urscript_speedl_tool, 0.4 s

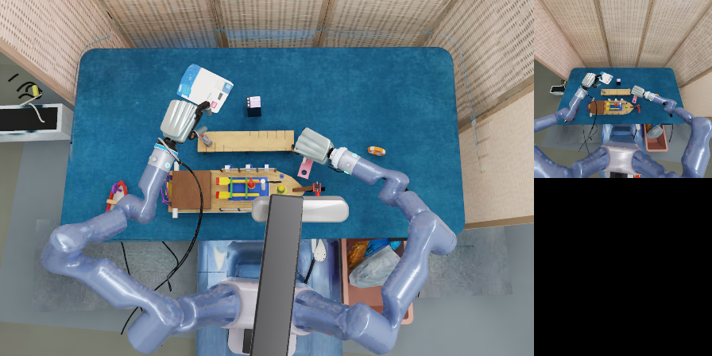R 124 1251 301, -9 100 0, -95 -8 30, 7, tips -31 89 126, -28 121 127, -28 83 92, -42 84 79, -72 98 93. L -169 1091 344, 66 74 15, 28 -43 86, 30, tips 17 80 124, 14 133 126, 15 85 84, 29 85 71, 58 99 87. Camera 1422, 0 99 17, 100 0 0

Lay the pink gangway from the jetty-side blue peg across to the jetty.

speedl(in_tool([0.015, 0.078, 0.048, 0.04, -0.02, -0.23]), a=5) # right
rq_move(255) # right
set_thumb([0.000, 0.000, 0.000]) # right
set_index([0.000, 0.000, 0.000]) # right
set_middle([0.000, 0.000, 0.000]) # right
set_ring([0.000, 0.000, 0.000]) # right
set_little([0.000, 0.000, 0.000]) # right
speedl(in_tool([0.000, 0.000, 0.000, 0.00, 0.00, 0.00]), a=5) # left
rq_move(161) # left
set_thumb([0.000, 0.000, 0.000]) # left
set_index([0.000, 0.002, 0.001]) # left
set_middle([0.000, 0.000, 0.000]) # left
set_ring([0.000, 0.000, 0.000]) # left
set_little([0.000, 0.000, 0.000]) # left
